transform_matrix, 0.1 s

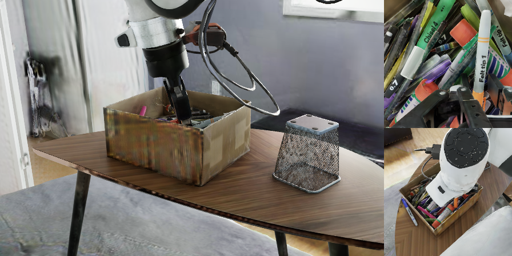R 654 103 80, -18 -18 -97, -70 71 -1, 28. Camera 179 780 381, 53 -78 -35, -83 -56 0
matrix: -0.692 -0.700 -0.176 0.654 -0.675 0.714 -0.184 0.103 0.254 -0.008 -0.967 0.080; gripper: 0.028

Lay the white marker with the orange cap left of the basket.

matrix: -0.690 -0.700 -0.184 0.651 -0.676 0.714 -0.182 0.103 0.258 -0.001 -0.966 0.081; gripper: 0.000
